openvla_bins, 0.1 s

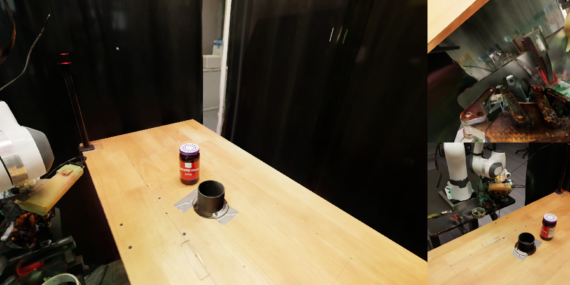R -424 240 518, -4 89 46, 2 46 -89, 35. Camera 472, 5 -88 -47

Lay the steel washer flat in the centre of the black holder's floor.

128 128 128 128 128 128 98
